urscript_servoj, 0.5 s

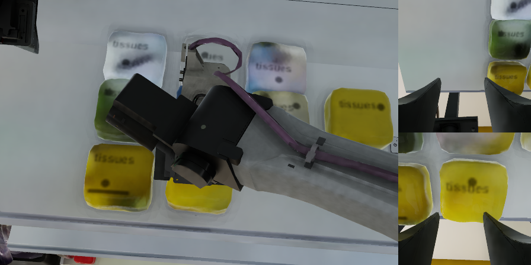R joints 60 104 83 -55 22 60, 216 -2 114, 43 1 -90, -4 -100 -3, 55. L joints -14 93 98 -70 -5 -9, 336 237 243, 44 -2 -90, -6 -100 0, 55. Camera 18 9 705, 39 -3 -92, 2 -100 4
servoj([1.0543, 1.8169, 1.4491, -0.9624, 0.3781, 1.0530]) # right
rq_move(95) # right
servoj([-0.2420, 1.6154, 1.7074, -1.2161, -0.0836, -0.1629]) # left
rq_move(94) # left

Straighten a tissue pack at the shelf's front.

servoj([1.0574, 1.8297, 1.2096, -0.7584, 0.3976, 1.0664]) # right
rq_move(93) # right
rq_move(93) # left
